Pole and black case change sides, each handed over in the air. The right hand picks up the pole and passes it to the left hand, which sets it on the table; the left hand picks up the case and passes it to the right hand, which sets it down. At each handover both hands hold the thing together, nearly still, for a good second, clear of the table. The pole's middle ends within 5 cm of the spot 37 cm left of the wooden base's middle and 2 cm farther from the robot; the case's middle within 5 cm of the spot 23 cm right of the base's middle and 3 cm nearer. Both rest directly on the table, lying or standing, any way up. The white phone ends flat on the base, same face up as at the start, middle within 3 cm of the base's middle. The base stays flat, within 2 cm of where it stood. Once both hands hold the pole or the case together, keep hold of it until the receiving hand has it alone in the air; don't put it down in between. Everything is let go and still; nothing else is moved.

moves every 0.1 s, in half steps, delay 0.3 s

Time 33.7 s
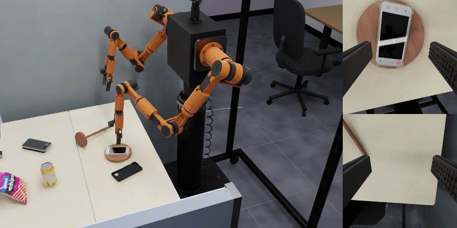C534 R407781729477596486461504592072e456764773 L434804638486598511479486597070e504753588 E500552

L525454486515482511500e532522479
L520464489512488507500e524514484
L512480492507492503500e513508490
L505492498e505502498
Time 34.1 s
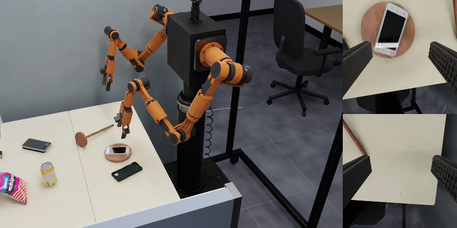C534 R407781729477596487461504592072e456764773 L440792636474594521464471589070e512758583 E500552

hold
hold
hold
hold
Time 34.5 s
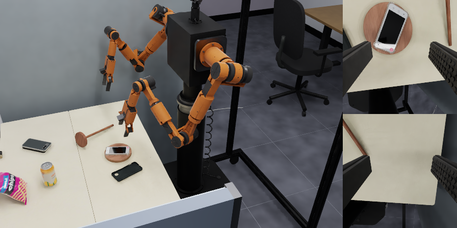C534 R407781729477596487461504592072e456764773 L442789634471593524461466585070e515760581 E500552

R497502492e498500495
R486508471499494497500e492498482
R473516444495488496500e486498466
R462524418494486493500e483496452
R458532396497482492500e476492436
R457540383498478495500e476488427
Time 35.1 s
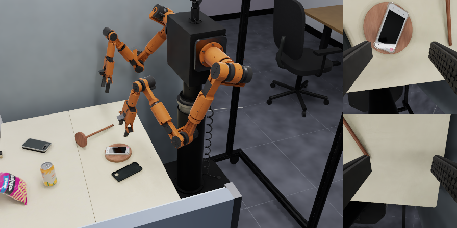C534 R405783725479597485459505591072e455764770 L442789634471593524461466585070e515760581 E500552

R461546374498476495500e477484424
R465548369502474496500e475478418
R469550375505472498500e475474418
R476550384506472500500e478470422
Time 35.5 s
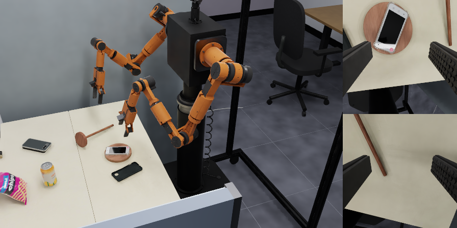C534 R396791703486597480446510584072e450762756 L442789634471593524461466585070e515760581 E500552

R481546397510476502500e481470430
R484540413511478505500e483470437
R488534435509480504500e491476449
R492526456507486503500e494482463
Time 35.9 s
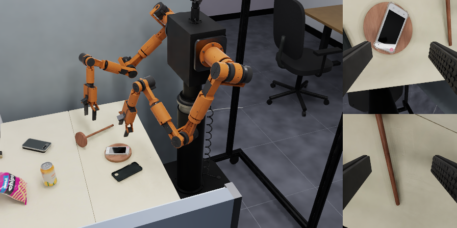C534 R390802677491598482430507571072e445757740 L442789634471593524461466585070e515760581 E500552

R495512474503492503500e496488479
R497504490e499496493
hold
hold
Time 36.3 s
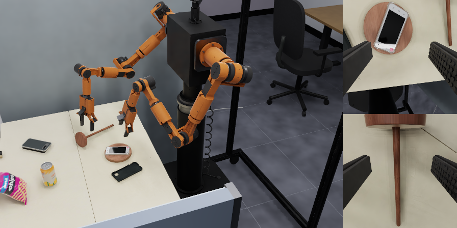C534 R388809665491599487421501562072e443752730 L442789634471593524461466585070e515760581 E500552

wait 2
R501506498500500500494
R500510496500500500494
R498516495500500500484
R499520493499500502488
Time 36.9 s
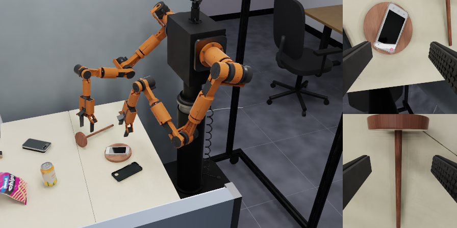C534 R387809664490599487421500561072e443752730 L442789634471593524461466585070e515760581 E500552

R500520494499502502482
R500522496498502499490
R498522495498500499484
R499522493499500502491
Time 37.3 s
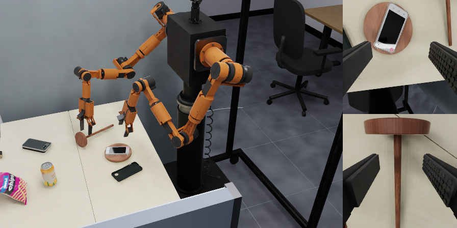C534 R386812662489598487421499561053e444752729 L442789634471593524461466585070e515760581 E500552

R500520496499500502491
R500518496
R500518496
R499518497
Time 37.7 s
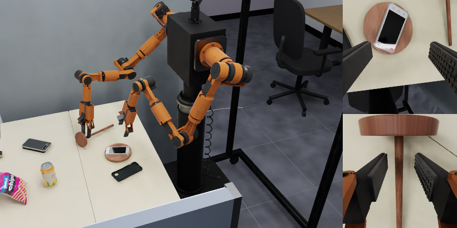C534 R386817661488598486421500562035e445753729 L442789634471593524461466585070e515760581 E500552

R498510499
R500502500500500500466
R500500500500500500466
R500500500500500500479
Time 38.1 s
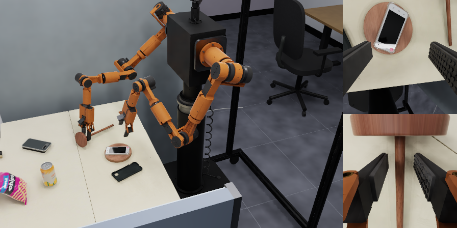C534 R386821661488598486421500562033e446754729 L442789634471593524461466585070e515760581 E500552

R500500500500500500489
R500500500500500500489
R500500500500500500489
R500494500
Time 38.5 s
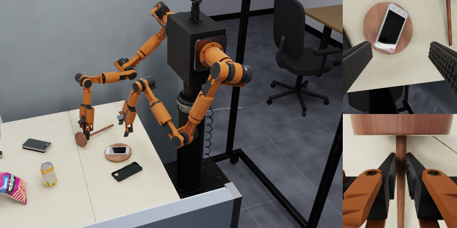C534 R386821661488598486421500562011e446754729 L442789634471593524461466585070e515760581 E500552

R500488500
R500482500
R500478500
R500478500
R500478500
R500476500
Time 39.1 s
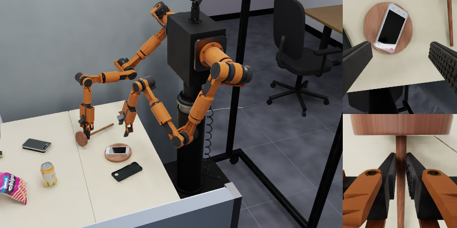C534 R386819661489598486421500561011e446753729 L442789634471593524461466585070e515760581 E500552

R500476500
R498486499
hold
hold
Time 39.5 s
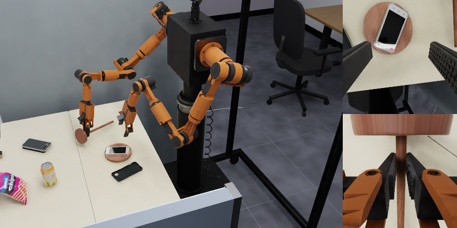C534 R387814661489598486421500561011e445753729 L442789634471593524461466585070e515760581 E500552

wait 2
R506496492498502499490e501498498
R523486466493510497490e501498492
R543472438486516492490e504496484
R561460415481520488490e505492476
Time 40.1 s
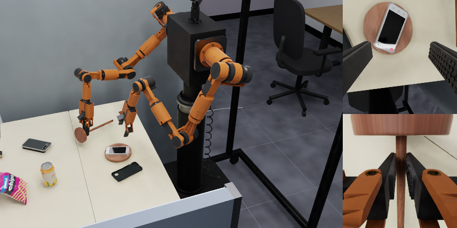C534 R386813660489598486421500562011e444752728 L442789634471593524461466585070e515760581 E500552

R574452405480524485490e506492474
R584448405479524483490e506492474
R586450412482522482490e508492475
R580456427486518481490e505492476
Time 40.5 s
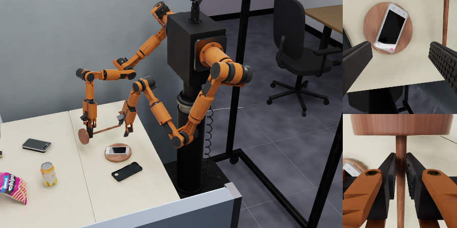C534 R397807646493597476432513572011e445751725 L442789634471593524461466585070e515760581 E500552

R565464447489514485490e505494483
R541478469495508491490e504496491
R515492489e500498496
R503498499
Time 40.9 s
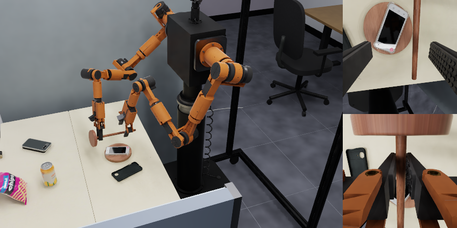C534 R414797629501594465448531580011e446750720 L442789634471593524461466585070e515760581 E500552

hold
hold
hold
L492518510e503502503
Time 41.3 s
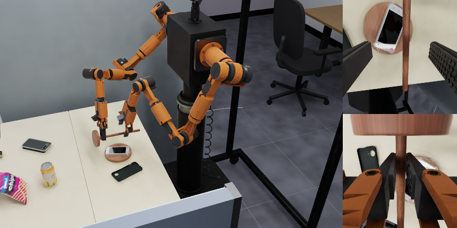C534 R417795626502593463451533580011e447749719 L442789634471593524461466585070e515761581 E500552

L476552527500498500500e509506515
L475558529e510508517
L489528515e505504509
L498506504
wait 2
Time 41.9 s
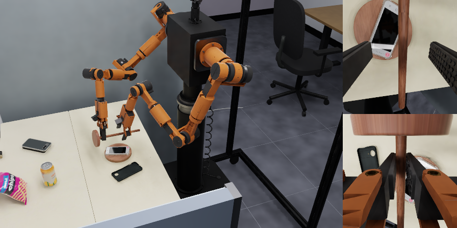C534 R417795626502593463451533580011e447749719 L438797638471593523459466585070e517762583 E500552

hold
L500500500500498500490
L500500500500498500490
L500498500500500500471
L499498502500500500479
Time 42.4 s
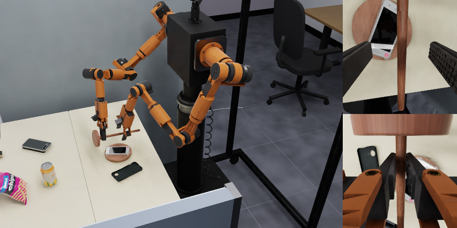C534 R417795626502593463451533580011e447749719 L438798638471593523459466585069e517762583 E500552

L499498502500500500460
L500500500500500500462
L500500500500498500472
L500500500500500500489
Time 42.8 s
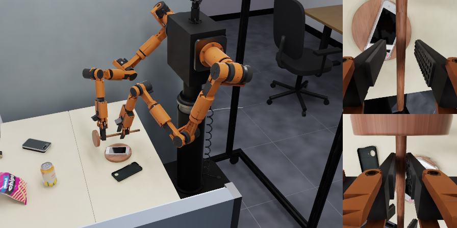C534 R417795626502593463451533580011e447749719 L438798639471593523459466585033e517762584 E500552

L500500500501500498489
L500498500500500500489
hold
hold
hold
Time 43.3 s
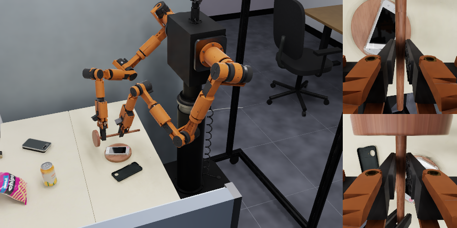C534 R418795626502593463451533581011e447749719 L438798639471593523459466585011e517762584 E500552

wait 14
R500500500500500500515
R500500500500500500515
R501498498500500500513
hold
hold
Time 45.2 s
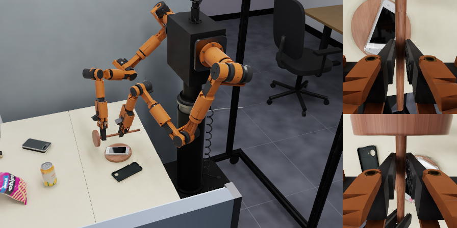C534 R418795626502593463451533580016e447749719 L438797639471593523459466585011e517762584 E500552

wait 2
R499496502
R498490504
R500484506
R499480508
R499480508498500499518
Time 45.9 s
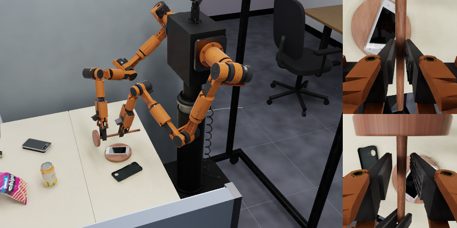C534 R418794626502593463450533580023e446749719 L438797639471593523459466585011e517762584 E500552

R500480506498500499518
R499482508500500500528
R499480508500500500518
R499480508500500500527
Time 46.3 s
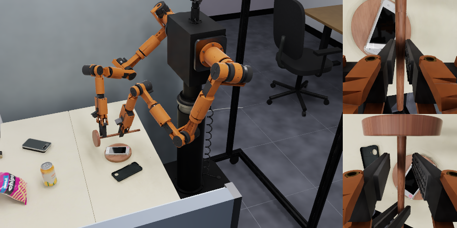C534 R418790628502593463450533580033e445749719 L438797639471593523459466585011e517762584 E500552

R500480506500500500519
R500488504500500500513
hold
hold
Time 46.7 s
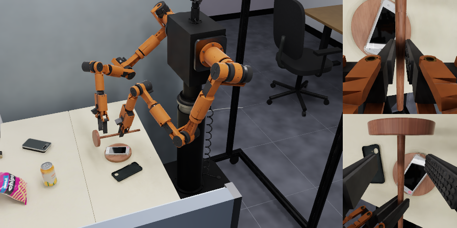C534 R418786630502593463450533580063e444748720 L438797639471593523459466585011e517762584 E500552

hold
L503512482499500497490e505502489
L514538430493500495490e522508457
L527566364486498492490e545512417
L546580309480498490490e562510385
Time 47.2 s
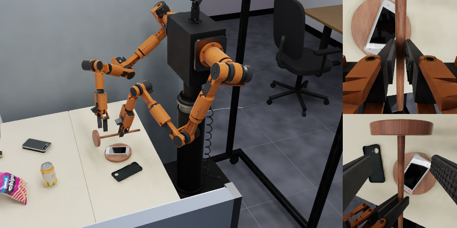C534 R417785630502593463450533580070e444747720 L438798638471593523459466585011e518762582 E500552

L559578271477498488490e579500366
L570562254474498489490e585486362
L574538260476498490490e587474367
L570518287478500491490e577464387
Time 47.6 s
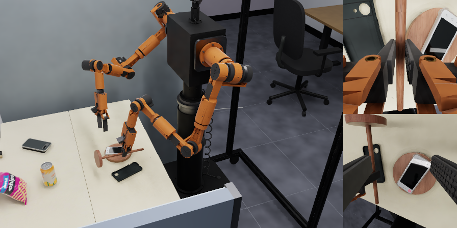C534 R417785630502593463450533580070e444748720 L445811606477597512457479588011e527763564 E500552

L557502335481500494490e561466415
L535496400488500497490e538476449
L513498462e515490480
L503500493
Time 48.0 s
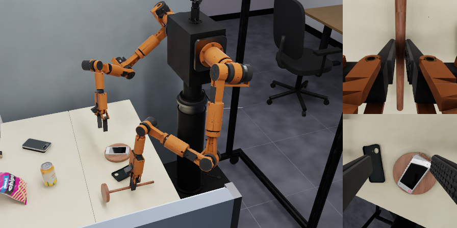C534 R417785630502593463450533580070e444748720 L460818559483598495456497590011e543758540 E500552

hold
hold
hold
L500504500
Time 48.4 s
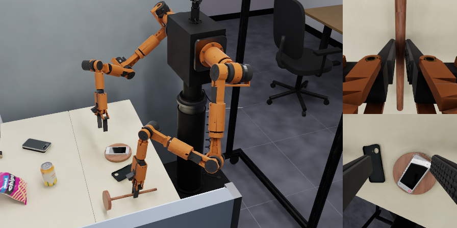C534 R417785630502593463450533580070e444748720 L462818550484598492456500590011e547756534 E500552

L498510499
L499516502
L500518500
L500518500501502498490
L500516500
L500512500
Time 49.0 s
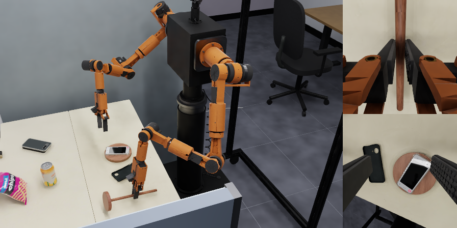C534 R417785630502593463450533580070e444748720 L462820551484598492456500590011e548756534 E500552

L500510500
L502506501500500500515
L500502500500500500515
L500500500500500500513
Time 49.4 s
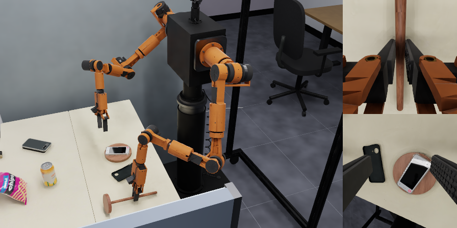C534 R417785630502593463450533580070e444748720 L462823550484598493457500590011e548756535 E500552

hold
hold
hold
hold
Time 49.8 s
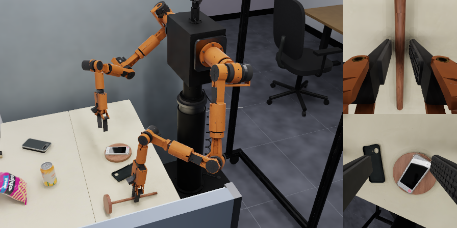C534 R417785630502593463450533580070e444748720 L462824551484598493457500590023e548757535 E500552

L500494500
L500488500
L501482498500500500509
L500478500500500500509
L500476500500500500526
L500476500500500500522
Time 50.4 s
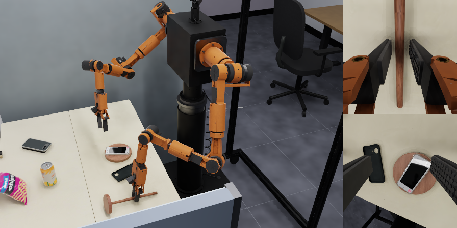C534 R417785630502593463450533580070e444748720 L463823551484598493457500590025e548757535 E500552

L498476499500498500534
L498476499500498500524
L500488500500500500515
hold
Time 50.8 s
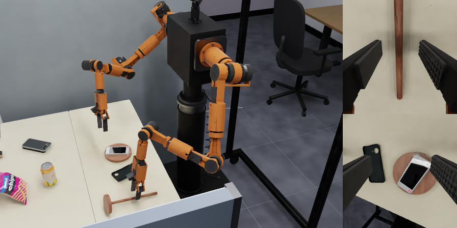C534 R417785630502593463450533580070e444748720 L463818551485599493457500590052e547756534 E500552

hold
hold
L500506522501496498500e489508515
L501520578506488491500e467528554
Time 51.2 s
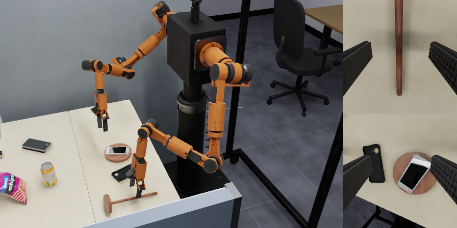C534 R417785630502593463450533580070e444748720 L462815551484598493457500590070e545756535 E500552

L501526641512482486500e443544602
L499518681513478484500e430546634
L497500693511480485500e428534645
L497482665506484490500e438518630
L497480607502490494500e461506585
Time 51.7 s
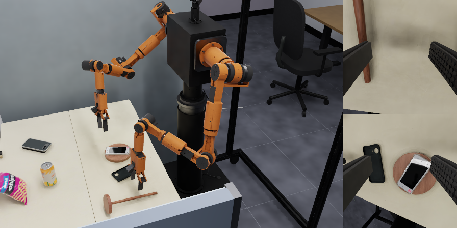C534 R417785630502593463450533580070e444747720 L463819572493600497447499585070e538761548 E500552

L498490542e484500534
L499498508
hold
hold
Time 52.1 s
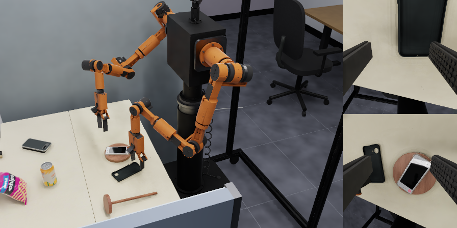C534 R417785630502593463450533580070e444747720 L463817600500600500438500579070e527765570 E500552

hold
L502518496e508502497
L503552493e523508492
L506558491500498500500e526510494
L504528495e514506497
L503506499
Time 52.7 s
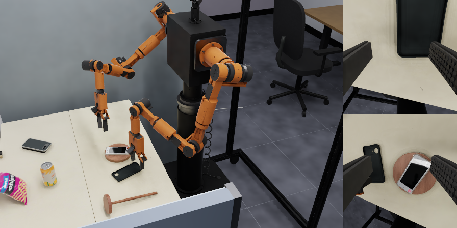C534 R417785630502593463450533580070e444747720 L462820600500600500438500579070e527766571 E500552

hold
hold
hold
L500500500500500500489
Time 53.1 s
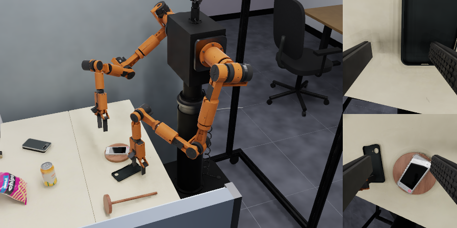C534 R417785630502593463450533580070e444747720 L464826599500600500437500578070e531767570 E500552

L500500500500500500489
L497500501500500500471
L497500501500500500480
L499500502500500500460
L500500500500500500462
